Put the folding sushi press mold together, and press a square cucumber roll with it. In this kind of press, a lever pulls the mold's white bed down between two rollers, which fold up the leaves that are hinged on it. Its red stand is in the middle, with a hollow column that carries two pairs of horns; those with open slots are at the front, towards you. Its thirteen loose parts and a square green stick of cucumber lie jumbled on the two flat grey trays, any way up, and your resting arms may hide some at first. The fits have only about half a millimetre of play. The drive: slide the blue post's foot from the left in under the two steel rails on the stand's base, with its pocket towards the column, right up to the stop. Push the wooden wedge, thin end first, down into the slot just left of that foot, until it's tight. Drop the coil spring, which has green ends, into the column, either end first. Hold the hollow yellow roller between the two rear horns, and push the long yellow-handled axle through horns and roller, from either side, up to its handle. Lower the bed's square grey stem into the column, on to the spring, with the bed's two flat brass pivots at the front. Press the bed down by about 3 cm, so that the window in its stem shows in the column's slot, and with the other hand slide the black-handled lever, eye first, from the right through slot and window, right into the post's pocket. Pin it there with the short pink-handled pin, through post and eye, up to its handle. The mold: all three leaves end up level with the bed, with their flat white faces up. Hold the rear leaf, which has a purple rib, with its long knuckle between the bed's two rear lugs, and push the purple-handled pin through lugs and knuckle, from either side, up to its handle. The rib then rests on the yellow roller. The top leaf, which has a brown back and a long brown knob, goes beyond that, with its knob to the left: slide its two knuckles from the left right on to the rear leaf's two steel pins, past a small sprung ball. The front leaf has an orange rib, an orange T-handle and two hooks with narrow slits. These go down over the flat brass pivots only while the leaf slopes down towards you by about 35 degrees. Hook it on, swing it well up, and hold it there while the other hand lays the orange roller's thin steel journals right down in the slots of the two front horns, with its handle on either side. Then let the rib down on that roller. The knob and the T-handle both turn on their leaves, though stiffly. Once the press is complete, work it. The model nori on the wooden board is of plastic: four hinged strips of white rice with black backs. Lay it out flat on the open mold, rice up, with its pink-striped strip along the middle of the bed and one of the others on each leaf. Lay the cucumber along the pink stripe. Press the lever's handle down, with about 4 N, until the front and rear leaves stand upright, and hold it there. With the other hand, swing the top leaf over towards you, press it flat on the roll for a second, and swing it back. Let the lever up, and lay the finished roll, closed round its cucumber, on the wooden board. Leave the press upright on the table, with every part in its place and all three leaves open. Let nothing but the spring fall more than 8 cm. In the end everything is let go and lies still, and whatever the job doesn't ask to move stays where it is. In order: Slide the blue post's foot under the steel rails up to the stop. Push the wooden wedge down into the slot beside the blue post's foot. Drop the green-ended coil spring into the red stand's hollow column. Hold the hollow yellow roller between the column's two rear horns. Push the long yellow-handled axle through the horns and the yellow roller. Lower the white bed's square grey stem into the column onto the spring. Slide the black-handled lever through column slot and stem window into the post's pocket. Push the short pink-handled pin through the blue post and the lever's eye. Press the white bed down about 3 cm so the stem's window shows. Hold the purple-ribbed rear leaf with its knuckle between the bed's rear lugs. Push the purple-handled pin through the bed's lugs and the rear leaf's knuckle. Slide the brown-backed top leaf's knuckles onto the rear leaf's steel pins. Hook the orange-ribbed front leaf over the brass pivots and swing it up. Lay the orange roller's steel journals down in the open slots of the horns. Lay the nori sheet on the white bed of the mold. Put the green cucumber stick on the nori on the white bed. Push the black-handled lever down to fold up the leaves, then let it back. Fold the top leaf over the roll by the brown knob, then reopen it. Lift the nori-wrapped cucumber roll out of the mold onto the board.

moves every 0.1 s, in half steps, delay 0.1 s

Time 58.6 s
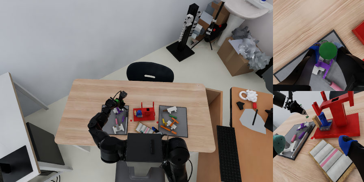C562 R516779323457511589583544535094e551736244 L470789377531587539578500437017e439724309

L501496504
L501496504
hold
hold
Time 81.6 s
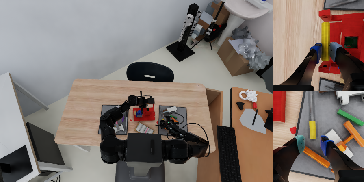C562 R550797342493586550599500512024e585726283 L517776371549584525504526403013e455723319

R496532522
R502526521
R503520515
R502514511
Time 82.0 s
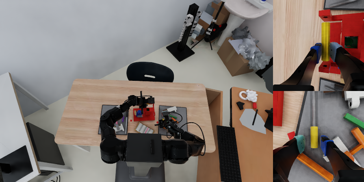C562 R549803345492587549599501515024e581729285 L517776371549584525504526403013e455723319

R503506508502500499476
R501502504500500500476
R501500504500500500488
R501498504502500499488
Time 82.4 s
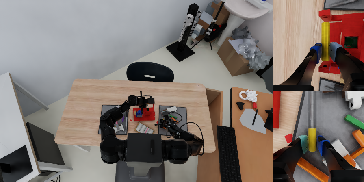C562 R549804346492586550599501515012e580730286 L517776371549584525504526403013e455723319

R501498502502500499488
R502484503
R504468502
R503446505
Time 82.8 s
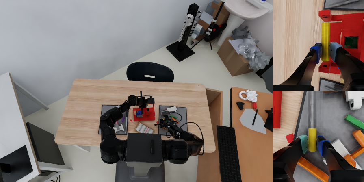C562 R549803346492587549599501515012e581729286 L517776371549584525504526403013e455723319

R503434505
R500454507
R501478509
R502494503
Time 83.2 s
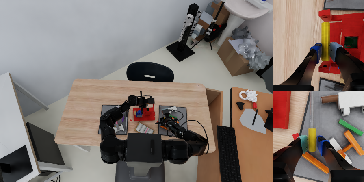C562 R549795346492586550599500516012e585726285 L517776371549584525504526403013e455723319

R504496502
R505496504
R504496502
R504496502
R502498503
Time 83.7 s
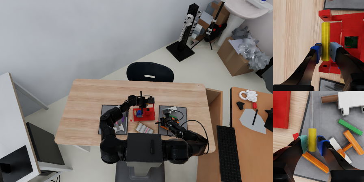C562 R549795346492586550599500515012e585725285 L517776371549584525504526403013e455723319

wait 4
R506496508505488494490
R511490517512474489490
R518488519514468485490
R521490517514468485490
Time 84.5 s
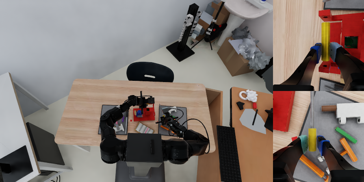C562 R550792349489583554596495526012e586724286 L517776371549584525504526403013e455723319

R517488518514468485490
R518490516513468487490
R517488518513468487490
R521488520514470485490
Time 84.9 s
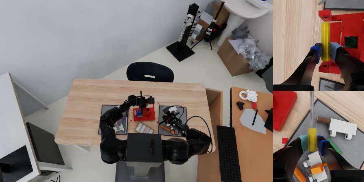C562 R553789353483578560587483547012e588721287 L517776371549584525504526403013e455723319

R520488518514470485490e504496495
R520490518514470485490e504498495
R520490518514470488490
R520492515513470487490
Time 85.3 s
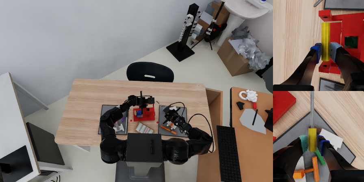C562 R555786358476573564572469562012e589719287 L517776371549584525504526403013e455723319

R524488520514470485490
R520490518513470487490
R520490518513470487490
R515490519513470487490
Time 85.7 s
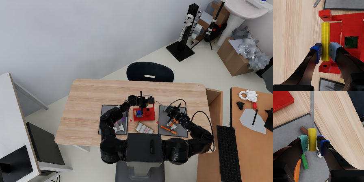C562 R558783362467568565553457573012e590717289 L517776371549584525504526403013e455723319

R518490519514470485490
R518490519514470485490e494506509
R515490519513470487490e492508510
R513488523513472491490
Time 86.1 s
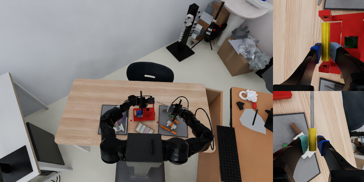C562 R561780366459565564530444577012e589716291 L517776371549584525504526403013e455723319

R516490520514472488490
R516486523515472487490
R514490520514470485490
R513490523514470485490
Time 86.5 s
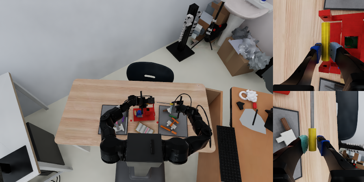C562 R564777370450562561509434575012e588716295 L517776371549584525504526403013e455723319

R505494514509482492490
R493500505502494496490
R483504497e495514493
R479502497502496499490e495514493
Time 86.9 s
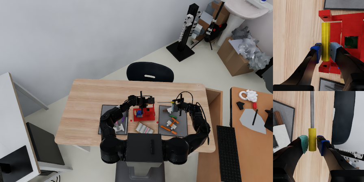C562 R565775372448562559497430571012e586716299 L517776371549584525504526403013e455723319

R482502498
R489506495
R493504497
R493504497
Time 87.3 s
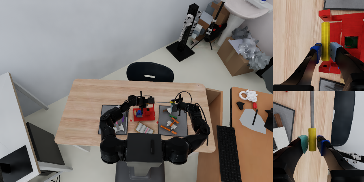C562 R563775372447561559496429570012e586717298 L517776371549584525504526403013e455723319

R493504497
R493504497
R496504498
R497502499
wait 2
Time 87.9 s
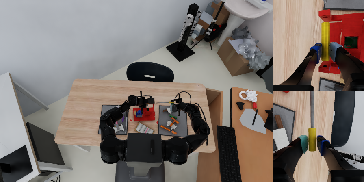C562 R562775372447561558496429571012e585717298 L517776371549584525504526403013e455723319

hold
R494500499 L501498502
R488500501499500503490 L505496504
R488498501 L503496505
R489498502 L507498503502502499490
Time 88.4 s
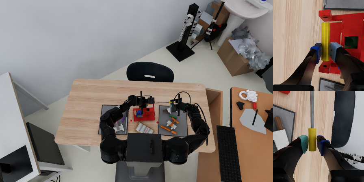C562 R561775372446561559497429571012e585718298 L517777371549584524504526403013e455723319

R488500501 L507500503
R490500500 L504500502
R494500499
hold
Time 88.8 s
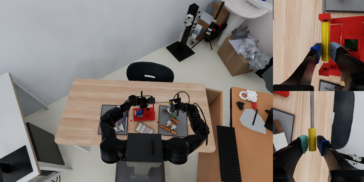C562 R560775373446560559497429570012e585718298 L518777371550583524504526403013e456723319

hold
R499498498499498503490
R501498497501498504490
hold
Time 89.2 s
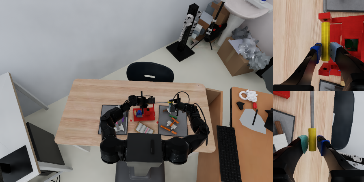C562 R559775372445560558497429571012e585718298 L518777371550583524504526403013e456723319

R506502501
hold
hold
hold
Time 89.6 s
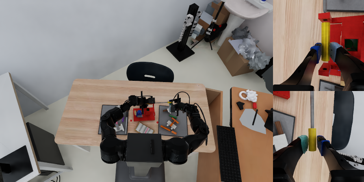C562 R559775372444560558498429571012e585718298 L518777371550583524504526403013e456723319

hold
R497500499
R493500497
R488500496
R482500495
R489500498
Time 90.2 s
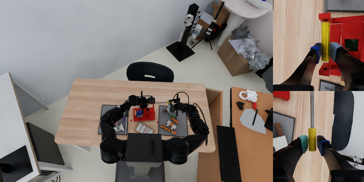C562 R558775372444559558498429570012e585718298 L518777371550583524504526403013e456723319

R492498498
R489500498
R489500498
R489498498
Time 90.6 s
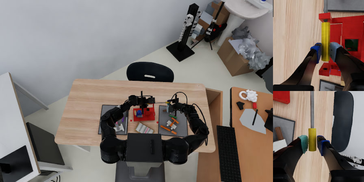C562 R555775372444559558497429570012e585719297 L518777371550583524504526403013e456723319

R487500499
R492500498
hold
hold
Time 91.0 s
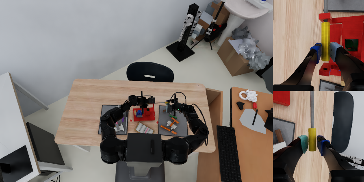C562 R554775372444559558497429570012e585719297 L518777371550583524504526403013e456723319

hold
R492500498
R484500499
R482500498
R484500499
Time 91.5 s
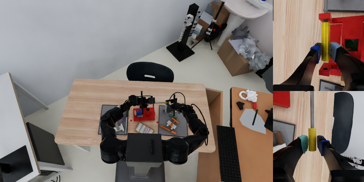C562 R552775372445559558498429570012e585719297 L518777371550583524504526403013e456723319

R483500500
R486500500
R484500499
R484500499
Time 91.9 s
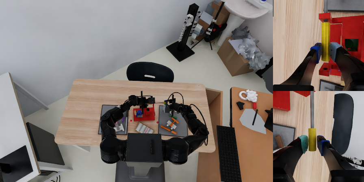C562 R550775372445559558498429570012e585719297 L518777371550583524504526403013e456723319

R484500499
R490500500 L500500500500500500514
R494500499 L500500500500500500512
L500500500500500500509
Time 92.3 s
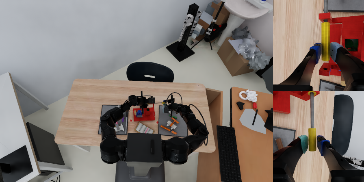C562 R548775372445559558498429570012e584720297 L518777371550583524504526403019e456723319

hold
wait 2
R500500500 L491484497
L483468492
L477452484497494495500
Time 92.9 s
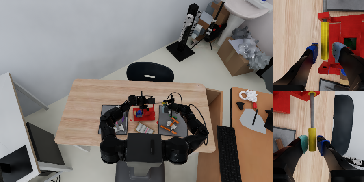C562 R548775372445559558498429570012e584720297 L517775370549584524504525403024e454723319

L476446475494490492500
L481448465491482487500
L485452457489478483500
R490500500 L492456452485478481500e453494474
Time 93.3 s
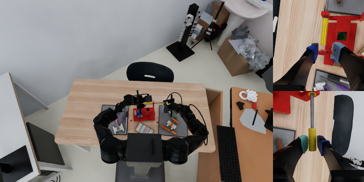C562 R548775372444559558498429570013e584720297 L512764366552582526515521403024e446722316

R482498498 L491456455485476481500e457492476
R472500498 L488458457487478485500
R470500499 L490464461488480486500
R474500498 L494474470490486490500
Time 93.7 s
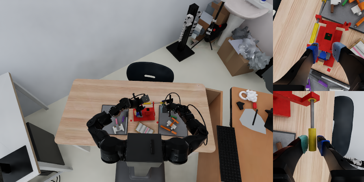C562 R545775371445559558498429570013e584720297 L510755358557577527534508406024e438721311

R482500498 L495480475492490491500
R487500499 L493482478492488491500
R487500499 L494486480493490493500
R490500500 L496488483494492495500
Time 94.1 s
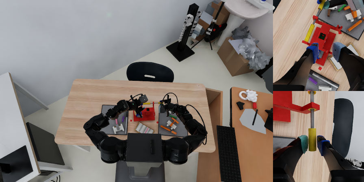C562 R541775371444559558498429570013e583721297 L509750354560575528542501409024e434720308

R492500498 L495490486495494496500
R492500498 L495492486495494496500
R494500499 L495496489496496498500
R490500500 L497500492
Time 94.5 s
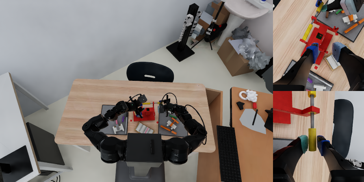C562 R540775371445559558498429570013e583721297 L509748352561573529546497411024e433720307

R487500499 L497502495
R487500499 L498504497
R493500500 L498504497
L498504497
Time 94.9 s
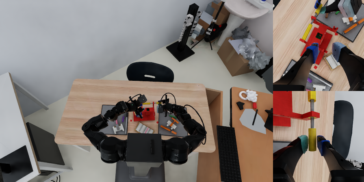C562 R538775371444559558498429570013e583722298 L509748352561573529546497411024e433720306

L498502497
hold
hold
hold
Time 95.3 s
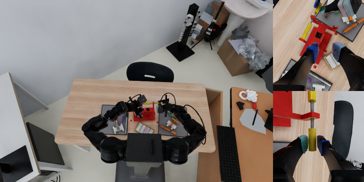C562 R538775371444559558498429570013e582722298 L509748351561574529546496411024e433720306

R496498501
R493496500499500498490
R488498501
R486500497
R487500499
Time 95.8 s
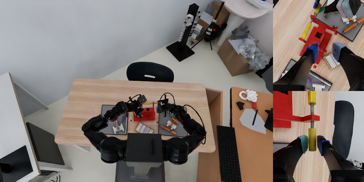C562 R537775371445560558497429571013e582722298 L508748351561574529546496411024e433720306

R489500498
R492500498
R496500498
hold
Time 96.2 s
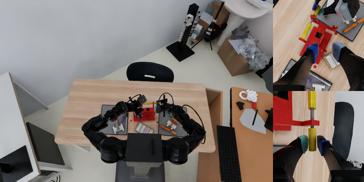C562 R535775371445560558497429571013e582722298 L508748351561574529546496411024e433720306

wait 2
R497502499
R493500500
R490500500
R487500499
R492500498
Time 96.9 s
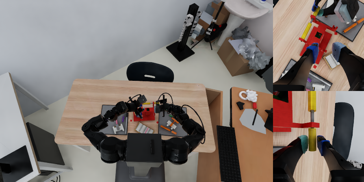C562 R534775371445560558497429571013e582722298 L508748351561574529546496411024e433720306

R494500499
R494500499
R494500499
R494500499
R494500499
R494500499
R494500499
R494500499
R494500499
R496500498
hold
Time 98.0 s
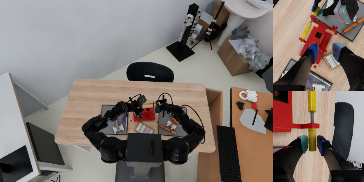C562 R534775371446560558497429571013e581723298 L508748351561574529546496411024e433720306

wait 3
R500500500
hold
R500500500500500500514
R500500500500500500512
R503500501499500498509
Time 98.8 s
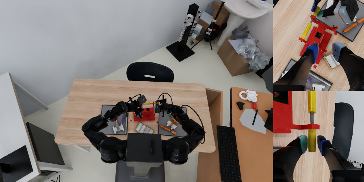C562 R532775371444560558497429571018e581723298 L508748351561574529546496411024e433720306

R522504504498504494500
R526504506501504494500
R522506504499504496500
R517504503
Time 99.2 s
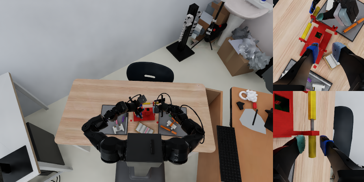C562 R531775371443559557497429571023e581723298 L508748351561574529546496411024e433720306

R508502502
R506500501
R504500502
hold
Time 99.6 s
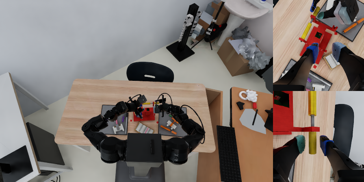C562 R533775371444560558497429571023e581723298 L508748351561574529546496411024e433720306

hold
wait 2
R509492492 L476514490499502503500
R519486482 L451528478499504506500
R525482476499500498500 L438536472497504507500
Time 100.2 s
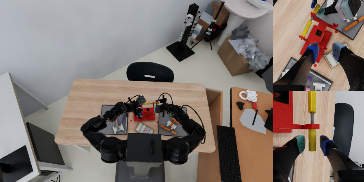C562 R535774370445560558497429571023e582722297 L505750350560575528546497411024e431719304

R512480472492504503500 L440534473497506507500
R502474472487508506500 L441534475498506508500
R498470472488508508500 L441534475500504507500
R498480482493504505500 L463522482
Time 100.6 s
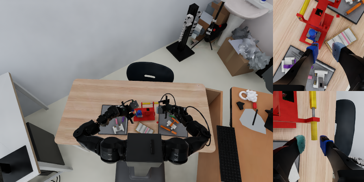C562 R538770366447563557501434575023e587719293 L493757345558578525543497410024e423715296

R494486485490506507500 L462524480499502506512
R490484482482510510500 L455528477499506506512
R489478481481510511500 L436538474497504509506
R491484487490506507500 L457526483496502505500
